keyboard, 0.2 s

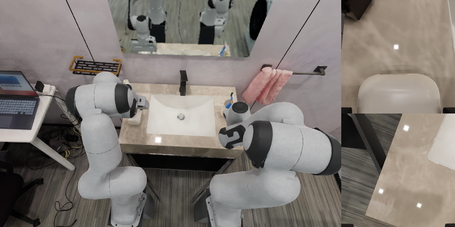R 348 992 478, 17 98 5, -32 1 95, 74. L -242 1074 695, 0 98 20, 100 2 -8, 76. Camera 1136, -1 85 52, 100 1 0

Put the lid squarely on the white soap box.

R> x1 L> r21 z2
